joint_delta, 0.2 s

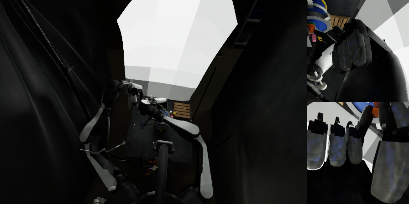R joints 5 -124 102 -53 -95 -1, 467 37 175, -4 21 -98, -88 46 13, 14, tips 39 92 66, 41 52 71, 22 74 4, 36 74 -10, 49 73 -28. L joints -32 -66 90 5 68 57, 490 177 264, -43 -48 -77, 90 -17 -39, 65, tips 22 -116 86, 21 -25 88, 23 -73 23, 40 -70 13, 57 -68 2. Camera -108 38 1168, 56 4 -83, 11 -99 3

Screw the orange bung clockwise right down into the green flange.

R500500500500500500516t500502501i500499501 L500500500500500500505t500501500i500499500
